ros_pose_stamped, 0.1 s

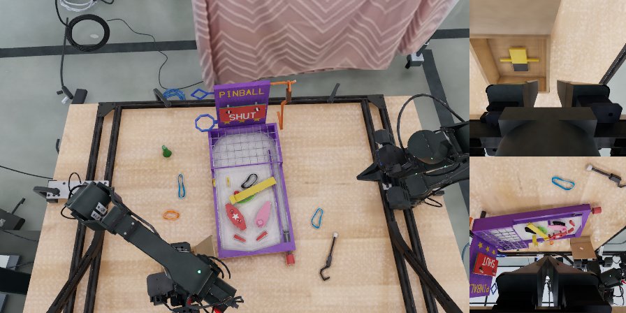R -7 -285 221, 0 72 -69, -100 1 1, 0. L -236 184 69, -7 34 -94, -98 -18 1, 25. Camera -312 22 997, 43 1 -90, -2 -100 -2
right_pose: {position: {x: -0.0066, y: -0.2849, z: 0.2209}, orientation: {x: -0.646, y: 0.655, z: 0.278, w: 0.276}}
right_gripper: {position: 0.0000}
left_pose: {position: {x: -0.2362, y: 0.1845, z: 0.0691}, orientation: {x: -0.755, y: 0.632, z: 0.138, w: 0.109}}
left_gripper: {position: 0.0249}

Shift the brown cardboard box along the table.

right_pose: {position: {x: -0.0067, y: -0.2848, z: 0.2211}, orientation: {x: -0.646, y: 0.655, z: 0.278, w: 0.276}}
left_pose: {position: {x: -0.2376, y: 0.1908, z: 0.0558}, orientation: {x: -0.755, y: 0.632, z: 0.138, w: 0.107}}
left_gripper: {position: 0.0260}
